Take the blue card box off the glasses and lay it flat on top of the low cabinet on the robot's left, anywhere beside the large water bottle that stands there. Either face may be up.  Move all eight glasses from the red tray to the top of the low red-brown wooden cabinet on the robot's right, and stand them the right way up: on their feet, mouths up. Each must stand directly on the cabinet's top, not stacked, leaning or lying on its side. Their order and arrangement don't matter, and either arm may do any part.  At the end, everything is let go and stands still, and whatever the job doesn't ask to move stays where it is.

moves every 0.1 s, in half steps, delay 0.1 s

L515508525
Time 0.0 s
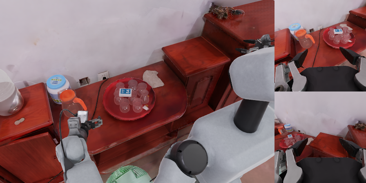C549 R640662480429527565567497574101e718680352 L441702383494559581600501507101e488665245

L530516549
L560528583496506500500
L571536602494506500500e423446558
L579540610492508498500e412434578
L579548604488508497500
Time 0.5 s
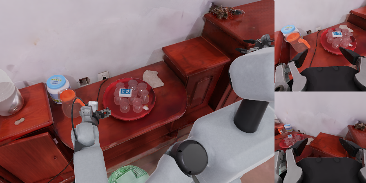C549 R640662480429527565567497574101e718680352 L455709407496562579600501505101e475657259

L575544606490508500500
L575542608492508500500
L571544604492506500500
L567546603490504502500
L563544597492506502500
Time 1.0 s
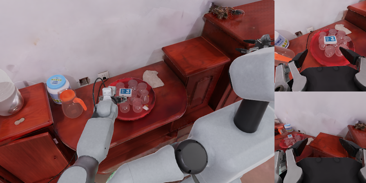C549 R640662480429527565567497574101e718680352 L471718432499566575600500501101e460645286

L558538591494506500500
L537530564
L526518545
L509510520
L504504506
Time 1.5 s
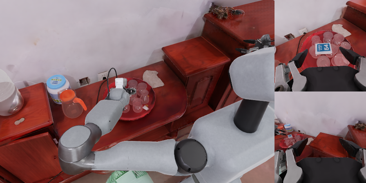C549 R640662480429527565567497574101e718680352 L481724447501568573600500499101e455640309

hold
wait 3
L500518510
L501536518
L501554522
L499564524
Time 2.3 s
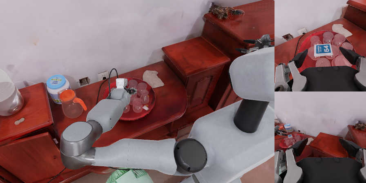C549 R640662480429527565567497574101e718680352 L481729451501568574600500499101e455641314

L499552518498500500490
L500536510498500500490
L500518506498500500460
L500510502498500502460
L500504500500500500472
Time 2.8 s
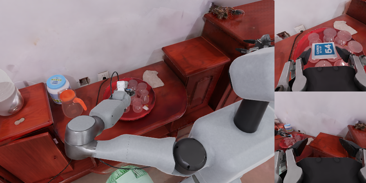C549 R640662480429527565567497574101e718680352 L481736454500568573600500499071e455643320

L500506498500500500483
L505478480500500500483
L510450464498500500483
L512412449
L513386437
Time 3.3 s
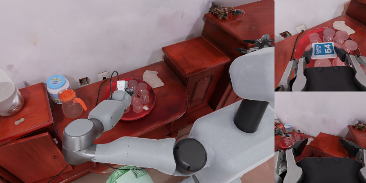C549 R640662480429527565567497574101e718680352 L482728447500570572600500500071e456642311

L478396425504496500490
L444414421504490500490
L412448422502482500490
L397462431502480500490
L389478431500478500490
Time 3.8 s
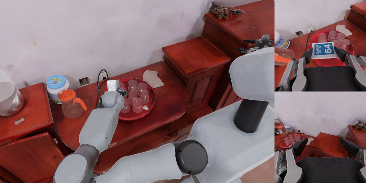C549 R640662480429527565567497574101e718680352 L466711427493569572599500510071e460645284

L379478434502478500490
L375484440502478500490
L369486444502476500490
L368488454502476500490
L364490461502476500490
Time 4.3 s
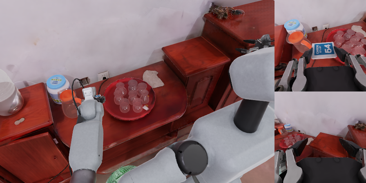C549 R640662480429527565567497574101e718680352 L431707412477568569595500531071e465650271

L359494473500476500490
L355498481500476500490
L358500495500478500490
L358506499498476500490
L358508503498476500490
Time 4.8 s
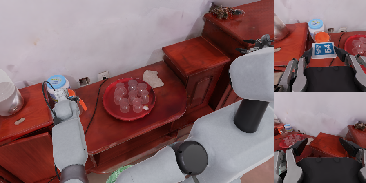C549 R640662480429527565567497574101e718680352 L399707410465568564588500548071e462647278

L358508503498476500490
L356512501498480500490
L356514503500484502490
L366530498498490502490
L382546494496494502490
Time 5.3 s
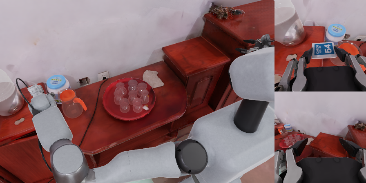C549 R640662480429527565567497574101e718680352 L363710414457568559580499559071e456642300

L412556488
L439562487
L464552490e498514548
L478538493e500508534
L488518493
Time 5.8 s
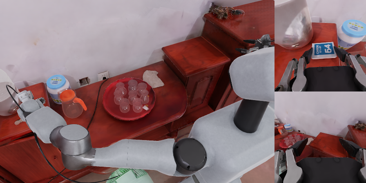C549 R640662480429527565567497574101e718680352 L352721413455568558579500561071e455644314

L496508494
hold
hold
hold
L500502500500500500529
L500504500500500500529
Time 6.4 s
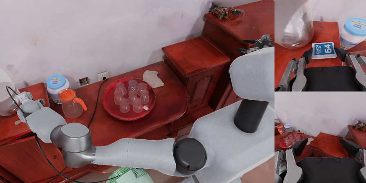C549 R640662480429527565567497574101e718680352 L351722413455568558579501561076e455644315

L500502498500500498522
L500500500500500498506
L507470488
L515444479
L559436481502502500500
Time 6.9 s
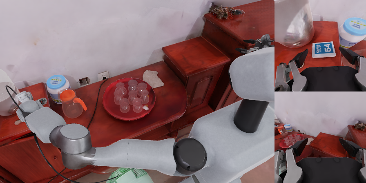C549 R640662480429527565567497574101e718680352 L352717410455569557579501561099e455643309

L605448491
L645476517504520496500
L655494531506532498500
L649508523504536498496
L647510519502540498500
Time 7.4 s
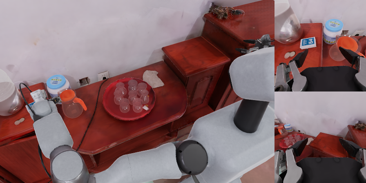C549 R640662480429527565567497574101e718680352 L387712411467568566590501544097e459643286

L643510521502542498493
L643514521502542498495
L639518523502542498492
L637520525502542498495
L635526527502540498495
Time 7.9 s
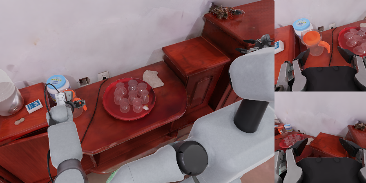C549 R640662480429527565567497574101e718680352 L422716417495566575600500507087e461646280

L635532527500540498500
L635538529498542500500
L632536534500542500500
L630540534500540498500
L631544532498538500500
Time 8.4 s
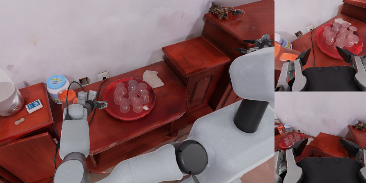C549 R640662480429527565567497574101e718680352 L453723425520565573596501474085e459644286

L621542530498526500500
L615538530498514498500
L587530518498506498500
L566522511
L532510506
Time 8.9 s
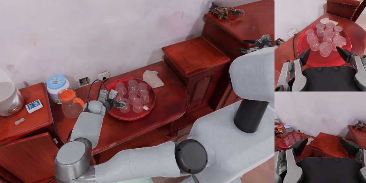C549 R640662480429527565567497574101e718680352 L477731432528566570593500462085e456642297

L514504501
hold
hold
L504518508
L507534516
Re511468488 L511552521
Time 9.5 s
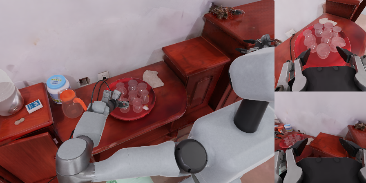C549 R640662480429527565567497574101e718679352 L479735435529565570592500462085e456642302

Re513460487 L509560524
R502506500 L507550516498500500495
L504534510498500500495
R468502506498498508500e510466504 L500518506500500500465
R437510511493498514500e513458517 L498508502500500500468
